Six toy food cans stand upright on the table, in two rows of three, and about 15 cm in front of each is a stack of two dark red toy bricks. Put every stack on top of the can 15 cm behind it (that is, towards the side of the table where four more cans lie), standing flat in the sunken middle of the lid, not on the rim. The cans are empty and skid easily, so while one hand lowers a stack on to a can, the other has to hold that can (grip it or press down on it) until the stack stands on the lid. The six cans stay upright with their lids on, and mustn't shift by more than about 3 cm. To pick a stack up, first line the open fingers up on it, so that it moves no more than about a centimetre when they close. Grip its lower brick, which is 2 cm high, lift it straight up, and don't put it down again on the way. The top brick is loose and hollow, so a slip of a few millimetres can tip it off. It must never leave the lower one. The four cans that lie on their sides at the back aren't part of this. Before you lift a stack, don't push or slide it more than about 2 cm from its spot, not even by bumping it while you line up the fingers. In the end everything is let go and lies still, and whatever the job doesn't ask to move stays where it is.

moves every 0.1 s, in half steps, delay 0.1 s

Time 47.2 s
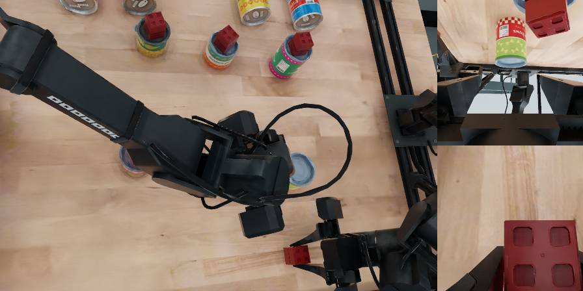C568 R581662244435576493488500599031 L566647278576562519475500597078

R534438584502504499490 L574552518
R538454601 L569566516
R540458600500504500490 L558570515
R538466597 L541554509
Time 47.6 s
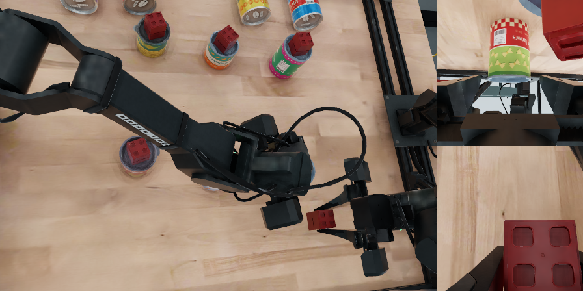C568 R589650265435576495491499600031 L580661281576562519475500597078

R536472596500504500490 L530536506
R527494571 L516514503500500500475
R518512545 L504506501500500500475
R509512518 L500498500500500500484
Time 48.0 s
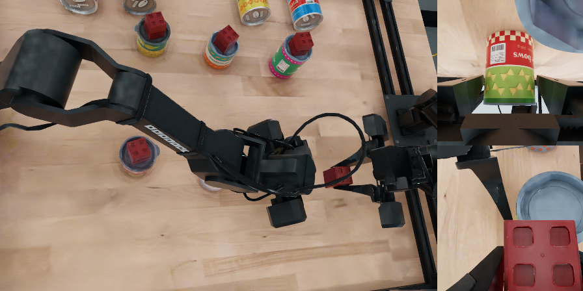C568 R594648277435576496493499600031 L583664282576562519475500597063

R502504506 L500498500500500500491
L500498500499500498491
L500500500500500500491
hold
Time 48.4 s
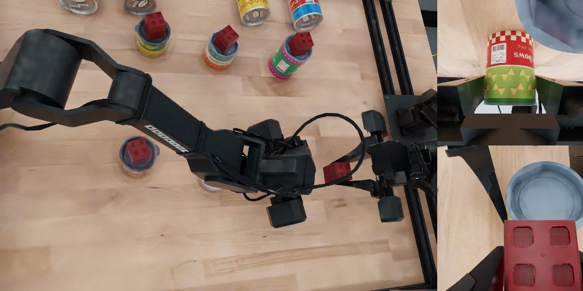C568 R594649278435576496493499600031 L582664282576562519475501597063

hold
hold
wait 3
R482500502
R463500509
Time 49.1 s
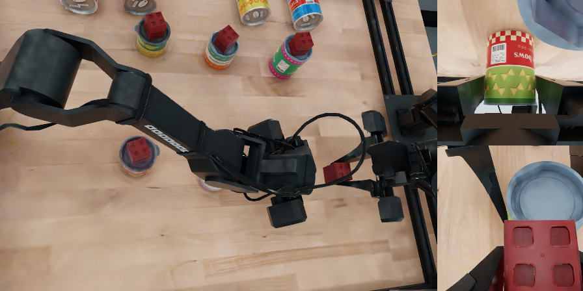C568 R593649278435576496493499600031 L583664282576562519475500597063

R445502513
R439504513
R453512510
R468514507
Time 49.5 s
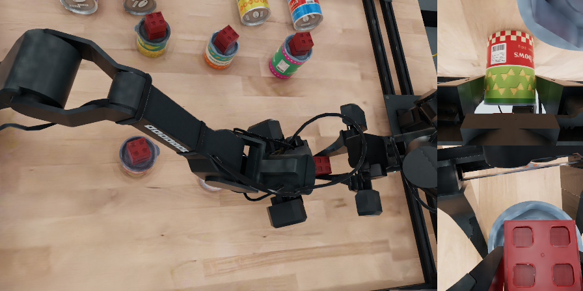C568 R582650281435576496493499600031 L583664282576562519475500597063

R486518503
R494516500
R499516498
R499514498
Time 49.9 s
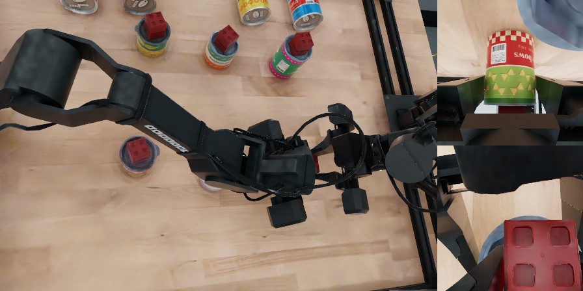C568 R580654281435576496493500600031 L583664282576562519475500597063

R501514497
R502512499
R500506500
hold
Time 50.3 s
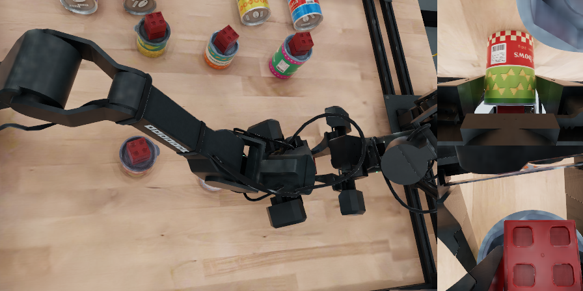C568 R580655281435576495493500600031 L582664282576562519475500597063

hold
hold
R500502500500500500514
R500502500500500500511
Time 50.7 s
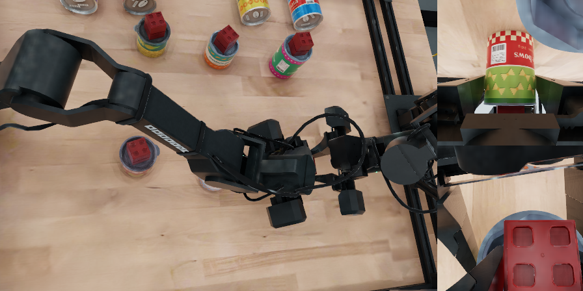C568 R580655281435576495493500600032 L582664282576562519475500597063

R500502500500500500508
hold
hold
hold
R513474502 L500500500500500500517
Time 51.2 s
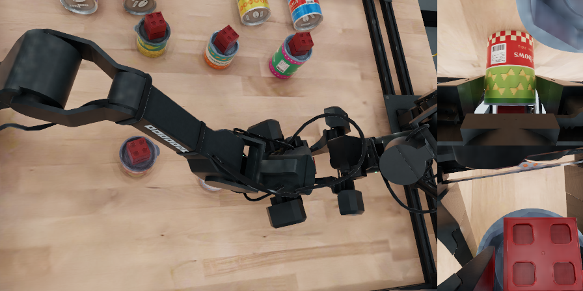C568 R580656281435576495493500600041 L582664282576562519475500597063

R526450501 L500500500500500500517
R541418502500500500539 L500500500500500500513
R553398505500502500539
R568396506500502500527 L486480496
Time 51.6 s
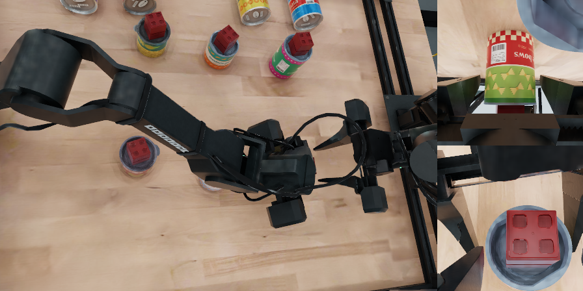C568 R588641281435576496492499600072 L582664282576562519475500597078

R575406508500500500508 L470458494
R562430508 L447430487
R546450505 L431414484
R522476503 L421412481
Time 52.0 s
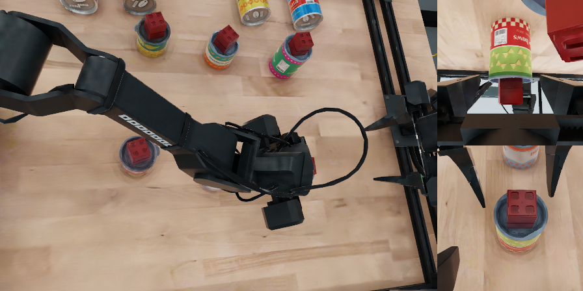C568 R600626282435576496492499600079 L573651280576562519476500597078

R508492499 L419416482
L435438485
L452458489
L475482496
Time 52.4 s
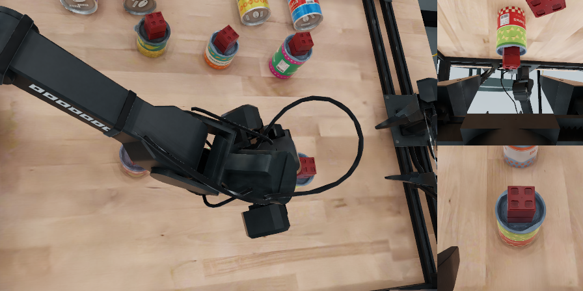C568 R601625282435576495492499600079 L561637276576562519476500597078

L491496499
hold
hold
hold
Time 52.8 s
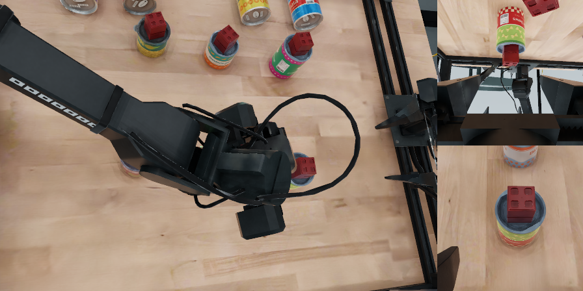C568 R601625282435576496492499600079 L560636276576562519476500597078

hold
hold
hold
hold
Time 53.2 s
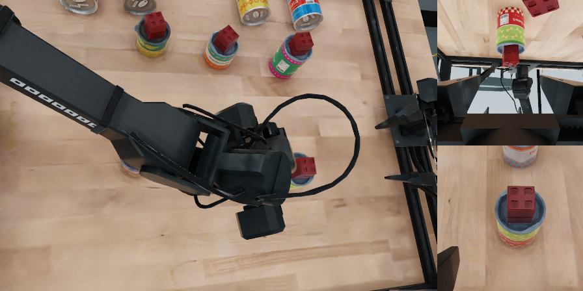C568 R601625282435576496492499600079 L560636276576562519476500597078

hold
hold
hold
hold
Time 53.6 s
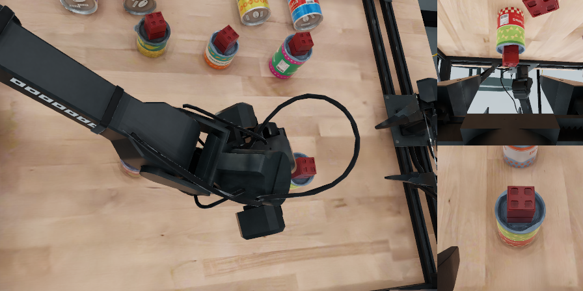C568 R601625282435576496492499600079 L560636276576562519476500597078

hold
hold
hold
hold
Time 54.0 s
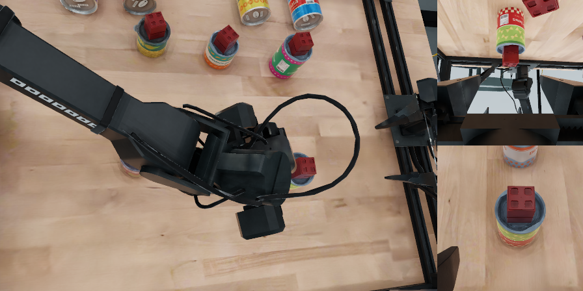C568 R601625282435576496492499600079 L560636276576562519476500597078

done
